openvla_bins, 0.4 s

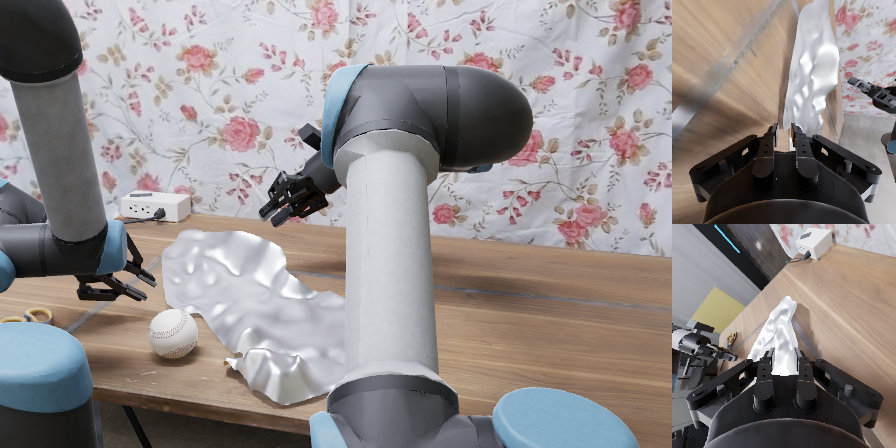R -113 -17 1480, -75 59 29, 55 31 78, 31. L -321 101 1332, 70 50 51, 59 -81 -1, 21. Camera 603, 0 -94 -34

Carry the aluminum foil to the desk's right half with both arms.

128 135 141 134 116 128 91 128 128 128 128 128 128 64
